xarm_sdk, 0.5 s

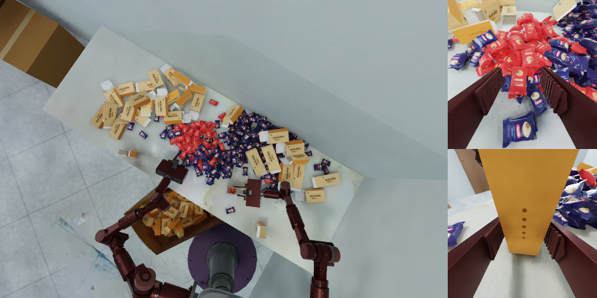R 499 90 44, -21 93 -30, 98 21 -1, 40. L 596 461 97, 78 -8 -62, -10 -100 1, 46. Camera 585 188 1441, 10 3 -99, 29 -96 0
right.set_servo_cartesian([499.0, 90.0, 44.4, -178.1, -72.6, 100.6])
right.set_gripper_position(374)
left.set_servo_cartesian([595.9, 460.8, 97.3, 179.1, -51.7, -4.8])
left.set_gripper_position(425)

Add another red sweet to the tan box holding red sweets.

right.set_servo_cartesian([499.0, 89.9, 44.4, -178.2, -72.6, 100.7])
right.set_gripper_position(353)
left.set_servo_cartesian([598.2, 464.0, 85.5, 179.1, -53.8, -7.2])
left.set_gripper_position(426)
